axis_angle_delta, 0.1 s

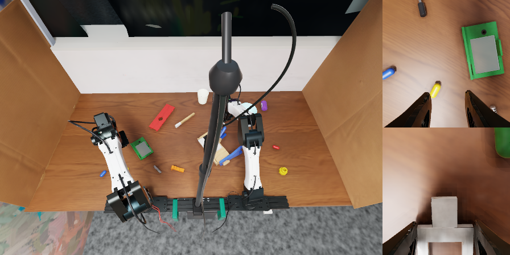R 503 -164 15, 24 13 -96, 44 -90 -1, 45. L 240 371 214, 36 18 -91, 46 -89 0, 27. Camera -184 42 995, 55 -2 -84, -2 -100 1

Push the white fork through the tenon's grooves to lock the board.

right position: 0.0 0.4 2.9; rotation: 0.15 -0.48 0.86 1.9; gripper: 3.2
left position: 2.5 -2.1 1.2; rotation: -0.76 -0.34 0.55 14.0; gripper: 3.8
